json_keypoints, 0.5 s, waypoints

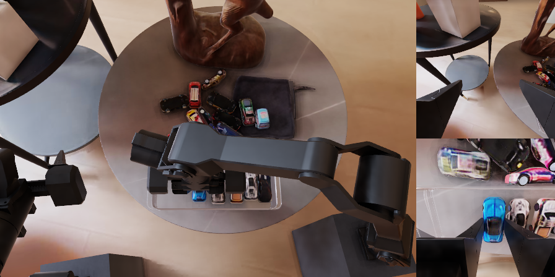R 173 35 29, -1 -1 -100, -16 -99 1, 23. L 218 291 219, 83 -7 -56, -8 -100 0, 85. Camera 15 40 748, 34 -6 -94, -17 -99 0
{"right": {"points": [173.9, 36.0, 149.2, 176.3, 56.4, 29.0, 169.3, 13.7, 29.4]}, "left": {"points": [118.6, 299.1, 285.6, 213.8, 238.4, 218.9, 222.4, 343.5, 219.0]}}

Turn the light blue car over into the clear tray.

{"right": {"points": [170.9, 19.7, 139.3, 175.1, 47.7, 19.0, 165.6, -10.0, 19.5]}, "left": {"points": [118.6, 299.1, 285.6, 213.7, 238.2, 219.0, 222.4, 343.8, 219.1]}}
